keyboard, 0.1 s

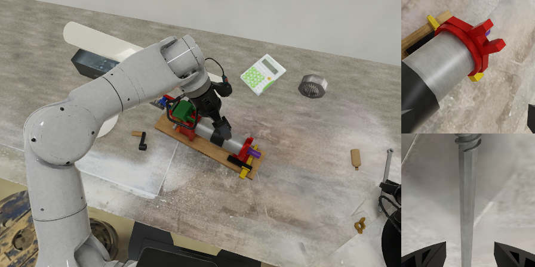R 628 899 196, 19 87 45, -92 0 39, 34. L 65 757 332, 44 83 -34, 31 -50 -81, 87. Camera 965, 0 92 39, 100 0 0

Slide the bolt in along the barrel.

-
